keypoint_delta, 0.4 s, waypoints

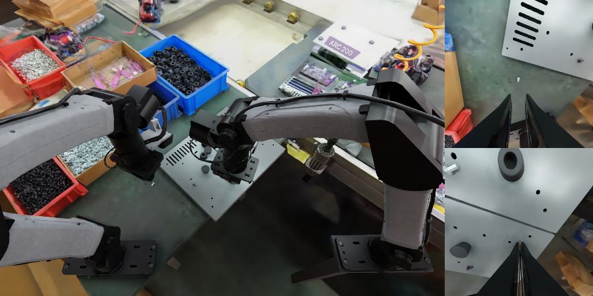R 32 585 276, 0 100 0, 93 -1 -37, 5. L -190 549 272, 0 100 -2, 89 0 -45, 24. Camera 614, 0 84 54, 100 0 0

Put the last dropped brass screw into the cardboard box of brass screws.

R502471502507499495498499499 L502539502504500499496500503
